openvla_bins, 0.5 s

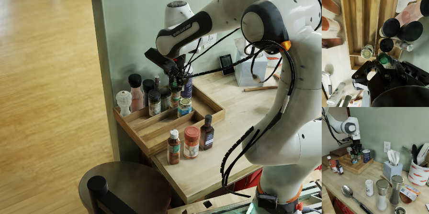R 57 -84 1408, 1 75 66, -62 -51 59, 44. Camera 984, -1 -75 -66

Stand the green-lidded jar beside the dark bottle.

128 128 128 128 128 128 10
